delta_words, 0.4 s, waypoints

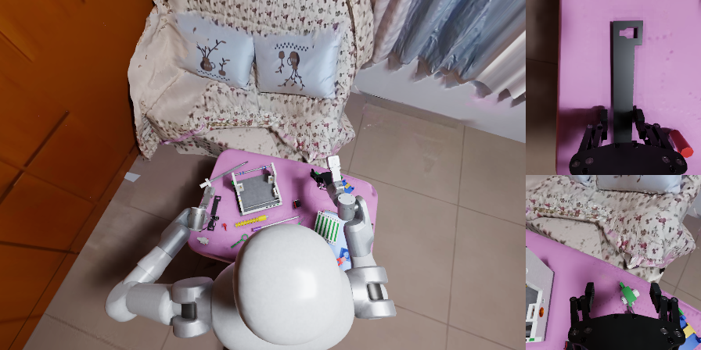R 238 1034 438, -15 57 81, 98 -1 19, 69. L -270 1240 283, 1 97 25, 99 3 -16, 34. Camera 1262, -1 93 37, 100 2 0

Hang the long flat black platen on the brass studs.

L right 1 down 5 away 1 tipaway 0 close 5
